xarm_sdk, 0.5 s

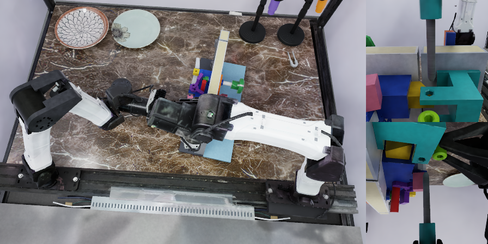R 182 -36 253, 70 9 -71, -10 99 2, 12. L 196 -9 145, -16 -99 0, -99 16 1, 15. Camera -156 -26 926, 39 1 -92, 6 -100 2
right.set_servo_cartesian([182.1, -35.6, 253.5, 178.3, 44.5, -175.3])
right.set_gripper_position(111)
left.set_servo_cartesian([195.7, -8.8, 145.3, 97.0, -89.7, -16.1])
left.set_gripper_position(139)

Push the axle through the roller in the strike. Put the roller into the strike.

right.set_servo_cartesian([183.1, -40.4, 244.0, 179.7, 44.9, -174.3])
right.set_gripper_position(2)
left.set_servo_cartesian([196.0, -8.7, 145.4, 96.2, -89.7, -15.3])
left.set_gripper_position(0)
